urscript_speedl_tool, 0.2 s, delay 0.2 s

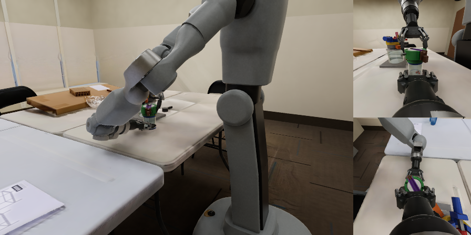R -133 281 1052, -21 86 -47, -91 1 41, 80. L -132 353 1053, 51 26 82, 85 0 -53, 61. Camera 371, 0 29 96, 100 0 0

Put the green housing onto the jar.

speedl(in_tool([-0.002, 0.000, 0.004, 0.01, -0.01, -0.02]), a=5) # right
rq_move(156) # right
speedl(in_tool([0.000, 0.000, 0.000, 0.00, 0.00, 0.00]), a=5) # left
rq_move(205) # left
